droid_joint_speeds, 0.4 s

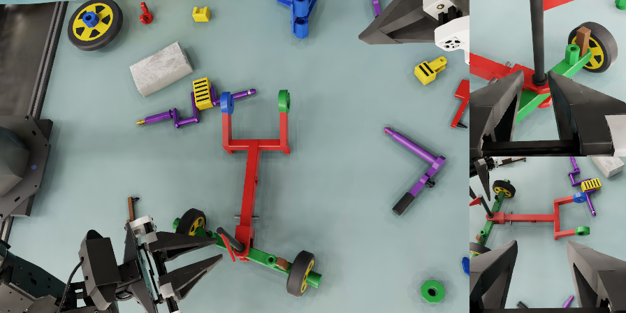R joints 0 -46 22 0 63 -1, 1 -207 390, 1 77 -64, 100 -1 0, 38. L joints -42 27 27 96 64 -145, -148 19 82, 45 -84 -29, -88 -48 2, 19. Camera -244 -205 707, 34 29 -89, 10 -96 -27

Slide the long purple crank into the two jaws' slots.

[0.00, 0.00, 0.00, 0.00, 0.00, 0.00, 0.44, -0.02, -0.02, 0.02, -0.01, 0.01, -0.02, 0.71]
